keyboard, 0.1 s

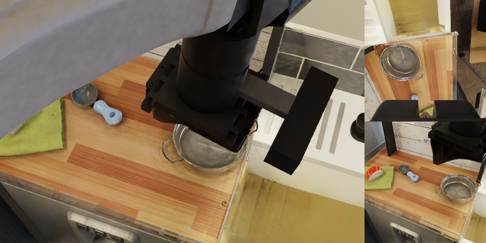R -24 457 276, -9 100 3, -47 -1 -88, 0. Camera 596, 0 86 50, 100 0 0

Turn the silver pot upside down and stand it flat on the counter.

> d2 f1 w2 i1 e1 j2
